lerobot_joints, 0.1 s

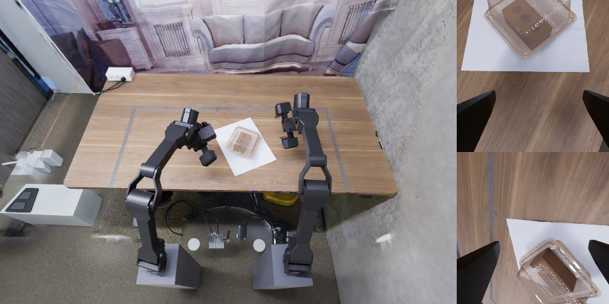R joints -3 123 111 -48 -16 74, 533 -231 142, 49 25 -83, -81 -22 -54, 86. L joints -15 112 93 -46 24 45, 432 65 131, 27 -49 -83, -90 -43 -3, 86. Camera -97 -13 977, 51 0 -86, 1 -100 0
{"right_j1.pos": -3.2, "right_j2.pos": 122.9, "right_j3.pos": 110.5, "right_j4.pos": -48.0, "right_j5.pos": -16.4, "right_j6.pos": 74.0, "right_grip.pos": 100, "left_j1.pos": -14.9, "left_j2.pos": 111.9, "left_j3.pos": 92.7, "left_j4.pos": -45.9, "left_j5.pos": 23.8, "left_j6.pos": 44.8, "left_grip.pos": 100}

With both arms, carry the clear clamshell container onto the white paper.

{"right_j1.pos": -3.1, "right_j2.pos": 123.0, "right_j3.pos": 110.2, "right_j4.pos": -47.9, "right_j5.pos": -16.8, "right_j6.pos": 73.9, "right_grip.pos": 100, "left_j1.pos": -15.1, "left_j2.pos": 112.2, "left_j3.pos": 92.8, "left_j4.pos": -46.2, "left_j5.pos": 23.8, "left_j6.pos": 45.1, "left_grip.pos": 100}
